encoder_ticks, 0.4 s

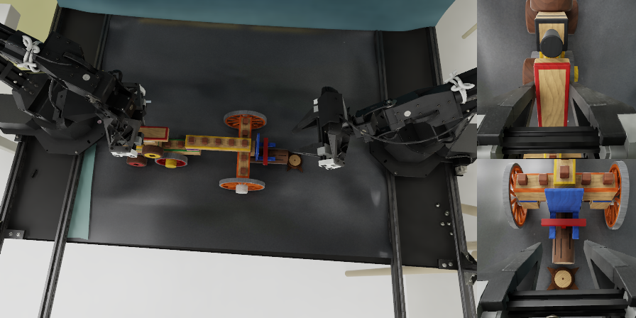R joints 18 -26 55 -37 17 46, -70 -138 162, -6 74 -67, 100 7 -1, 42. L joints -18 -18 35 0 73 160, -77 222 163, 0 0 -100, 100 3 0, 30. Camera -307 -14 811, 27 1 -96, 7 -100 1
2258,1748,2675,1622,2245,2572,42,1840,1848,2443,2050,2876,3869,30

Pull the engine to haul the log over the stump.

2258,1748,2675,1622,2245,2572,43,1809,1814,2479,2047,2881,3851,0
